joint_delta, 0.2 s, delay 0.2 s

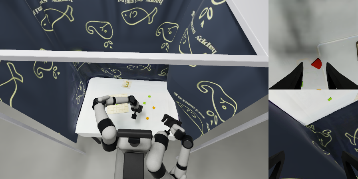R joints -161 162 -125 -141 -47 -69 -69, 195 -261 319, 75 -2 -66, 33 88 35, 89. L joints -69 23 -91 -91 -47 -30 -52, 361 -10 55, 8 -1 -100, 27 96 1, 36. Camera -189 -9 1337, 53 2 -85, 3 -100 -1

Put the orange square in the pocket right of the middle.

R500500500500500500500499 L517423504519516485467502
